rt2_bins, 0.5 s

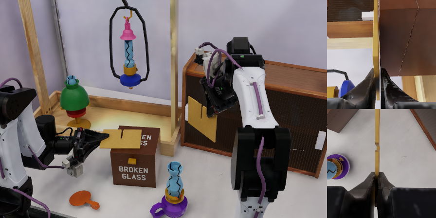R 325 -153 293, 43 56 -71, 79 -61 0, 4. L 297 169 142, 34 -94 -3, -1 3 -100, 4. Camera -545 -301 884, 79 26 -55, 31 -95 0

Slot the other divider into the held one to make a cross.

0 128 128 128 128 128 128 255 131 127 157 127 129 129 255
